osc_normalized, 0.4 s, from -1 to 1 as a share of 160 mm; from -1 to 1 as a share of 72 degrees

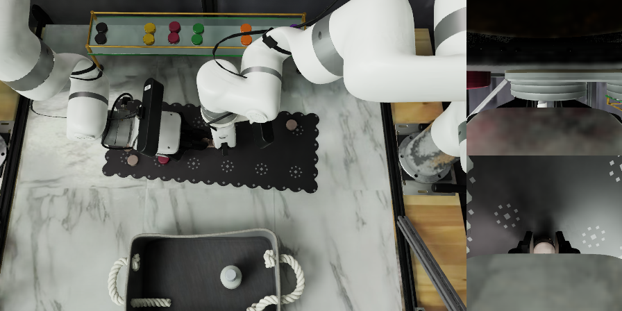R 42 -45 24, 0 1 -100, -99 -17 0, 26. L 40 3 24, -1 -94 -35, 100 -1 0, 21. Camera -340 -81 978, 34 1 -94, 1 -100 -1

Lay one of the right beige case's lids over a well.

[-0.037, 0.007, 0.000, -0.001, 0.001, -0.497, 0.55, -0.001, -0.007, 0.000, 0.000, 0.000, 0.000, 0.64]
